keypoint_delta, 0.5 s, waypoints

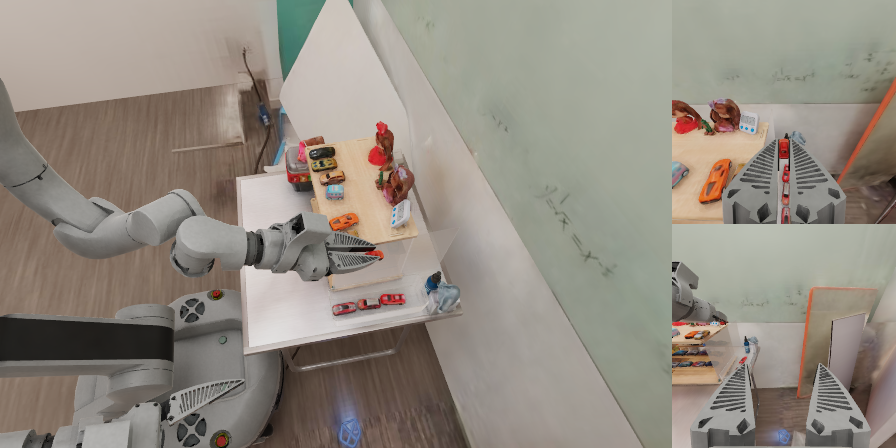R -153 650 26, 92 37 16, 18 -1 -98, 119. L 70 650 332, 85 49 21, 23 1 -97, 18. Camera 963, 0 85 53, 100 0 0

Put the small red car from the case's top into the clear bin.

R500500500501500496499500504 L564658506450561501456562474
